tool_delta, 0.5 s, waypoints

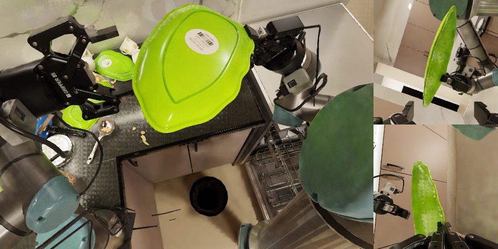R 85 258 275, -66 -69 -31, 68 -72 14, 4. L -101 245 220, 94 2 35, 10 94 -33, 88. Camera 771, -6 91 41, 100 6 0

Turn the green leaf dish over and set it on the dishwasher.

R500500500500500500496 L539477493511512523500
